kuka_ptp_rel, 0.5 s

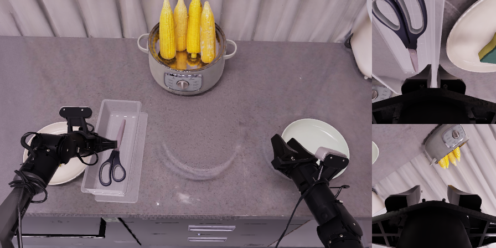R joints -4 61 -29 -55 -26 85, 337 -245 196, 94 27 -19, -12 81 57, 52. L joints -9 91 -66 -2 41 -6, 388 235 89, 49 -9 -87, 6 100 -7, 8. Camera 16 -8 856, 49 -1 -87, 0 -100 1

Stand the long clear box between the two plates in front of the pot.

R: GRIP(52.5)
L: PTP_REL {A1 -3.84, A2 1.03, A3 -1.12, A4 -0.26, A5 0.28, A6 -0.36}
L: GRIP(0.0)
